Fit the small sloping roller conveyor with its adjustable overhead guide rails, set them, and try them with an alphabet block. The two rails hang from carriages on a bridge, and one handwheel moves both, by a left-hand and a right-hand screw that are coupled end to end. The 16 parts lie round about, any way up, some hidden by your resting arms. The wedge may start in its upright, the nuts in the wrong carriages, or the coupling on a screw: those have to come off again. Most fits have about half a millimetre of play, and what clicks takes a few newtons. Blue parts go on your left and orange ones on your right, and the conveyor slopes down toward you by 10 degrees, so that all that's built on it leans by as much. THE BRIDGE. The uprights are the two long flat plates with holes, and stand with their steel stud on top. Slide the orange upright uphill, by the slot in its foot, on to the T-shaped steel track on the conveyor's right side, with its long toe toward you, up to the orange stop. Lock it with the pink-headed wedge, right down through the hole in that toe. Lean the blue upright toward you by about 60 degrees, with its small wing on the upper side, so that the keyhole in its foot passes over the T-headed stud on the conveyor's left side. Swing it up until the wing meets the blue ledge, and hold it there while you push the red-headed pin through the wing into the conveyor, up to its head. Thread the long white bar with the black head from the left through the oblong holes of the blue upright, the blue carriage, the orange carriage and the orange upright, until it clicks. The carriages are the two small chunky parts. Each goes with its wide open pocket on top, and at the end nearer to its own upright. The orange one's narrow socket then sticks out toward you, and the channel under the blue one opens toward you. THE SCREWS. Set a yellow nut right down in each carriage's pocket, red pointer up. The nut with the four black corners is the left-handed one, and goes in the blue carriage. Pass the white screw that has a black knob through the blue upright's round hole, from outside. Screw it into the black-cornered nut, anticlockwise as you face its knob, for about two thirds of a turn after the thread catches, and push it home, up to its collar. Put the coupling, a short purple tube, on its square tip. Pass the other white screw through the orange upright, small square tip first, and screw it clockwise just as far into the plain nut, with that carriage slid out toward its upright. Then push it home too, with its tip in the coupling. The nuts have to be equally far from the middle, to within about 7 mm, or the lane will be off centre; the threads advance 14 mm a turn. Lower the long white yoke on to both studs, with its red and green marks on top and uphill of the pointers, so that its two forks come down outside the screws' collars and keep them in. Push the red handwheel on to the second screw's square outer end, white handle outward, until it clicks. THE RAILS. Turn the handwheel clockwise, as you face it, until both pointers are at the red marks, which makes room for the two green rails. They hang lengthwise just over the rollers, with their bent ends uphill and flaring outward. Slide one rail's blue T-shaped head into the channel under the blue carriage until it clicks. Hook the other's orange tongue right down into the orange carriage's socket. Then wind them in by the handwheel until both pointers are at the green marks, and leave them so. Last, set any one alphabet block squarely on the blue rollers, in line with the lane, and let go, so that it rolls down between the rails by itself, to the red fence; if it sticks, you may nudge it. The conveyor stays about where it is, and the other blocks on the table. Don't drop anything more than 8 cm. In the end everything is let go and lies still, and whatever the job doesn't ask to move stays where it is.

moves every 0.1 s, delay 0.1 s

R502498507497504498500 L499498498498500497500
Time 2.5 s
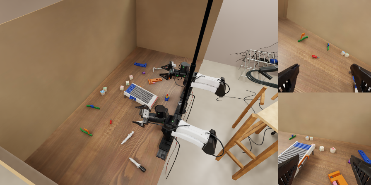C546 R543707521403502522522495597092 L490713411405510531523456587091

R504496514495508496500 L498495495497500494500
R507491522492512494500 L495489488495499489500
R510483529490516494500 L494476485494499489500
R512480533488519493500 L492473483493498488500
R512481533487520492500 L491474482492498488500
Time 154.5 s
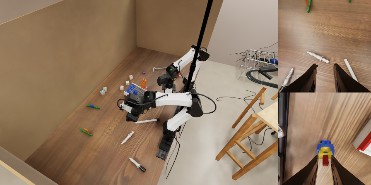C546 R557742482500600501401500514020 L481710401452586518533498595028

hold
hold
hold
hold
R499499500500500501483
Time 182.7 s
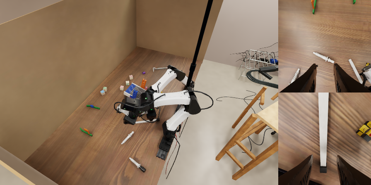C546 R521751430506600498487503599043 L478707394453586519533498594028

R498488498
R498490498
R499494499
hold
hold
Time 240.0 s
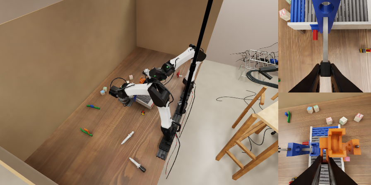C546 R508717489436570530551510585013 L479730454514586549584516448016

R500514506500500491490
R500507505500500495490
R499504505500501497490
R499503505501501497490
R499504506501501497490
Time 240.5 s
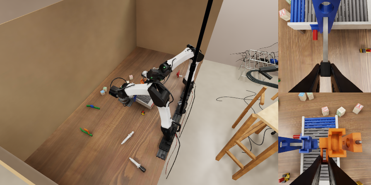C546 R510722490444577530552504586013 L479730454514586549584516448016

R499510506
R499514506501501499490
R500517506
R504521507502501497490
R506519507503501496490
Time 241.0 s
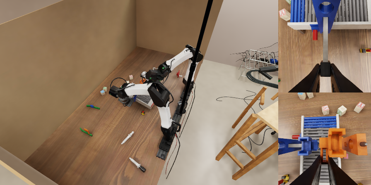C546 R508724490444577530552505585013 L479730454514586549584516448016

R504517507502501497490
R503517507
R503518507
R504519507502501498490
R503519507502501498490
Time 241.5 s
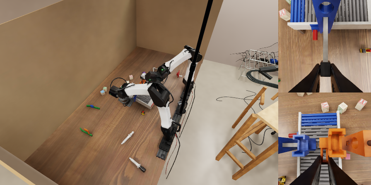C546 R508728490444577530552505585013 L479730454514586549584516448016

R504516507502501498490
R505513507502501498490
R505510507502501498490
R505509507502501498490
R505509507502501498490
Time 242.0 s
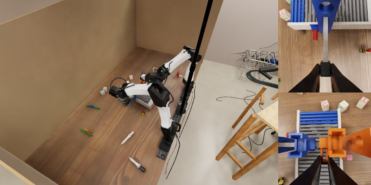C546 R508729490444577530552504585013 L479730454514586549584516448016

R505508507502501498490
R504507506
R502504504
R501502502
hold
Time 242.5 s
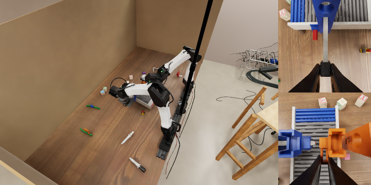C546 R509732492446578531552502585013 L479730454514586549584516448016

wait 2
R499500498
R498500495501500501490
R497499493
R497497494
R497496494
R497495494
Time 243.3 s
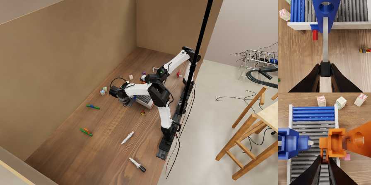C546 R509733492447578533553500585013 L479730454514586549584516448016

R497494494
R497494493
R497494493
R497494495
R496495497
R496495498
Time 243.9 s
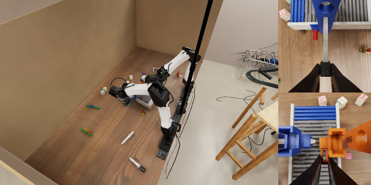C546 R509732491446578532553501585013 L479730454514586549584516448016

R497495498
R498497499
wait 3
R499500498500499500490
R499500497
R498500496
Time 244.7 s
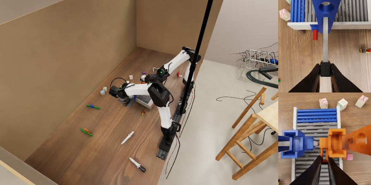C546 R508731490445577532553502585013 L479730454514586549584516448016

R498500495
R499501495
R499502495501500499490
R498501493
R497501492500499499490
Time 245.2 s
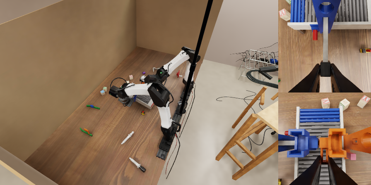C546 R507732488445577532552501585013 L479730454514586549584516448016

R497500494
R498500496
R497499497499500501490
R498499497
R499499498
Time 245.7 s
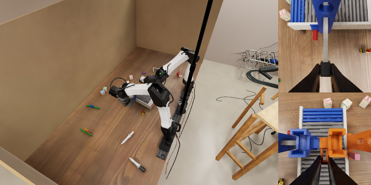C546 R506732487445577532552501586013 L479730454514586549584516448016

R499499498
R498499498
R499500498
R499499498
R499499498
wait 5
R499500498
R499500497
R498500495
R497500494
R496500493
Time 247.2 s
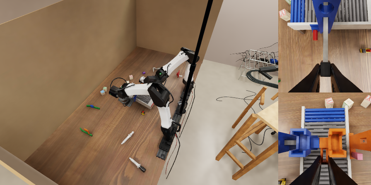C546 R505732485444577531551503586013 L479730454514586549584516448016

R496500493
R497500496
R498500497501501498490
R498500497
R498500496
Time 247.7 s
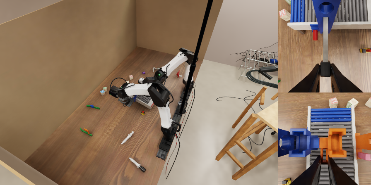C546 R503731481445578530551503586013 L479730454514586549584516448016

hold
R500500501
R501500502
R501500502
R501500503
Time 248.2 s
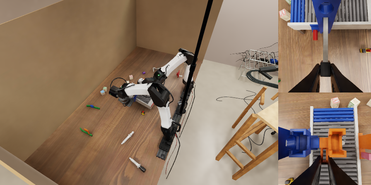C546 R503731481445578530551503586013 L479730454514586549584516448016

R501500503
R501500502
R501500502
R501500502
R501500502
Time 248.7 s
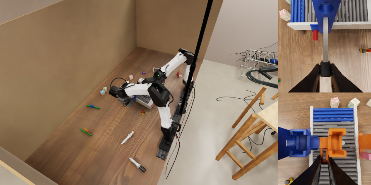C546 R503731481445578531551502586013 L479730454514586549584516448016

R501500502
R500500502
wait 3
R500500501500500500516
R500499500500500500516
R507486497499501501512
R514474493498501502500
R512473491496500504500
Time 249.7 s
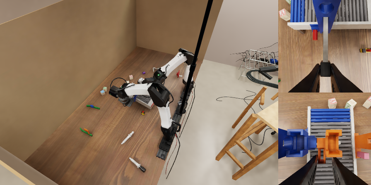C546 R505730481448578534552498585027 L479730454514586549584516448016

R515476502495497507500
R523486516495494506500
R534498527497491503500
R527506521499492499500
R528510519499491500500
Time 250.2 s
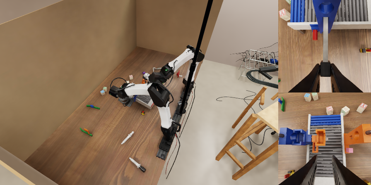C546 R513721487438572529549508587027 L479730454514586549584516448016

R531512518499490503500
R537512522499490504500
R536512522499491507500 L502500504
R536518521500491507500 L504500508501499500490
R536522519501492506500 L505500511
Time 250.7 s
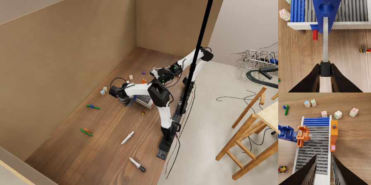C546 R525722497425561525542515590027 L479730456514586549584517448016

R524520510501493502500 L505500508
R519519506501493502500 L506500509
R518520505500494504500 L507500510500498499490
R519521505499494503500 L507500511
R512518501499495500500 L508500511
